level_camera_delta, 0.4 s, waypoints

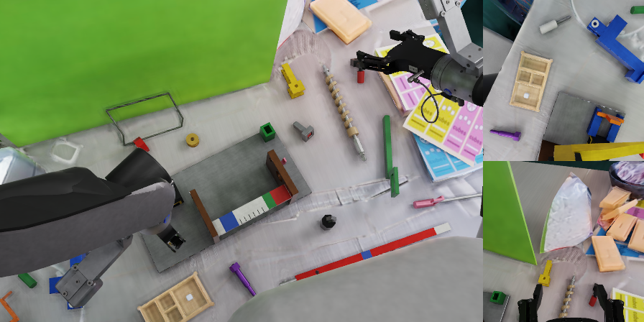R 249 672 459, -47 57 68, 83 2 56, 70. L -130 755 134, 0 100 -1, -74 0 67, 28. Camera 928, 0 94 34, 100 0 0

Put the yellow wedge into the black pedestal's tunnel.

L540506469500510499472
